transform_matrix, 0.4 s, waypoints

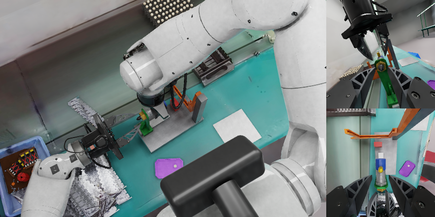R 355 -46 187, 1 -3 -100, -100 -8 -1, 42. L 348 11 157, 8 -100 -2, -93 -7 -35, 39. Camera 37 84 1071, 31 -17 -93, -48 -88 0
right matrix: 0.076 -0.997 0.015 0.355 -0.997 -0.077 -0.029 -0.046 0.030 -0.012 -0.999 0.187; gripper: 0.042
left matrix: -0.348 -0.934 0.085 0.348 -0.046 -0.073 -0.996 0.011 0.937 -0.350 -0.017 0.157; gripper: 0.039

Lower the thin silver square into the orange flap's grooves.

right matrix: 0.076 -0.997 0.009 0.354 -0.996 -0.076 -0.036 -0.048 0.036 -0.007 -0.999 0.193
left matrix: -0.349 -0.933 0.087 0.348 -0.048 -0.074 -0.996 0.018 0.936 -0.352 -0.019 0.157; gripper: 0.040
